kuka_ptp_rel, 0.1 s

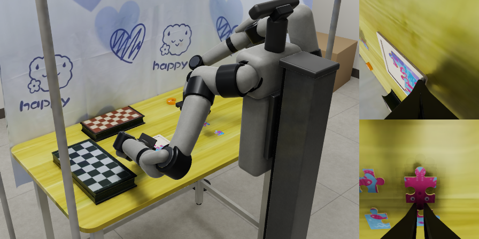R joints -67 14 -92 -57 -42 -39 -40, 444 -68 26, 0 0 -100, 1 100 0, 7. L joints 18 51 5 -114 -84 -57 -5, 371 183 13, 36 -67 -65, -9 67 -74, 0. Camera -818 1024 969, 67 -55 -49, -64 -77 0

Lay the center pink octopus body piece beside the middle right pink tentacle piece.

R: PTP_REL {A1 0.36, A2 -0.16, A3 0.02, A4 0.18, A5 -0.18, A6 0.00, A7 0.11}
R: GRIP(0.0)
L: PTP_REL {A1 -0.01, A2 -0.01, A3 -0.04, A4 0.03, A5 -0.05, A6 0.02, A7 0.04}
